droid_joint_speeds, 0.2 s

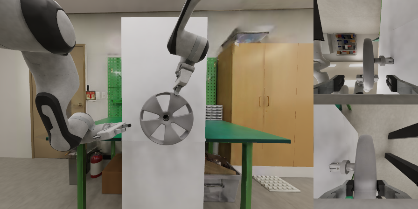R joints 23 20 -12 -99 27 120 134, 634 -53 304, 0 34 -94, -100 0 0, 41. L joints 19 62 -1 -84 -80 72 11, 622 217 116, 0 -98 19, 100 0 0, 78. Camera 119 45 254, 100 1 -2, 1 -100 1

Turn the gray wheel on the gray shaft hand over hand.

[-0.03, 0.08, 0.01, 0.14, 0.00, -0.06, 0.00, 1.00, 0.00, 0.00, 0.00, 0.00, 0.00, 0.00, 0.00, 0.00]
